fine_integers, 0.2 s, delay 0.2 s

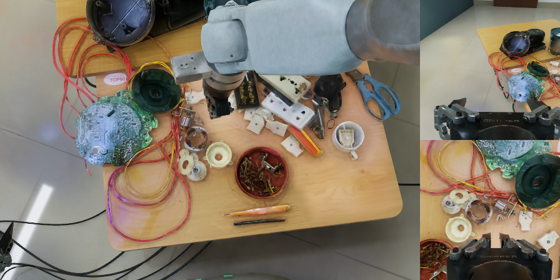R 485 -45 68, -3 10 -99, 100 9 -2, 15. L 300 347 249, 79 -18 -59, -25 -97 -4, 104. Camera 132 8 1073, 28 -4 -96, -14 -99 0
48469,-4477,6790,-20520,-22539,-851,1535,30023,34689,24881,27050,-3705,13794,10360

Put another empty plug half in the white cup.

53054,-3781,6779,-20316,-22635,-1240,1581,30023,34690,24882,27050,-3705,13794,10360
